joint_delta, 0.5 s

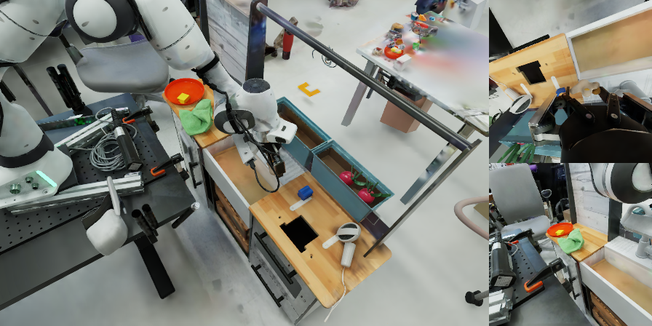R joints -7 56 -14 -99 13 166 -15, 642 -264 97, 17 -18 -97, 21 97 -14, 68. Camera 245 -728 927, 30 52 -80, 87 -50 1

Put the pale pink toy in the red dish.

R636379504323495532511460
